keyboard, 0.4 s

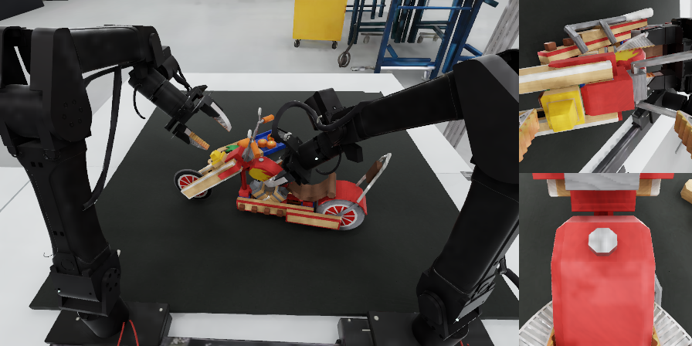R 27 436 495, -73 67 15, 22 1 98, 42. L -110 346 533, 71 69 -11, 65 -71 -27, 90. Camera 566, -1 66 76, 100 1 0

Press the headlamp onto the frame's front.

R> x41
